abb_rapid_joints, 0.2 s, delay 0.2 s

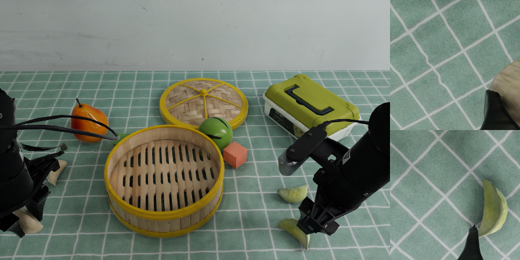R joints 18 93 -56 9 45 -32, 302 -171 67, 16 17 -97, 71 -71 -1, 57. L joints -9 92 -59 6 60 -70, 290 273 76, 3 9 -100, 85 -53 -2, 25. Camera 11 27 510, 74 -2 -67, -2 -100 1
T_ROB_R: MoveAbsJ [18.3,93.2,-55.9,8.8,45.2,-32.0], vmax, fine, tool0;
T_ROB_R: g_MoveTo 56.6;
T_ROB_L: MoveAbsJ [-9.4,92.1,-59.5,5.8,59.6,-69.8], vmax, fine, tool0;
T_ROB_L: g_MoveTo 25.1;

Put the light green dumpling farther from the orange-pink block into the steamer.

T_ROB_R: MoveAbsJ [18.3,93.3,-56.1,8.7,45.4,-31.8], vmax, fine, tool0;
T_ROB_R: g_MoveTo 56.1;
T_ROB_L: MoveAbsJ [-9.1,91.5,-59.9,5.4,60.0,-68.7], vmax, fine, tool0;
T_ROB_L: g_MoveTo 10.5;
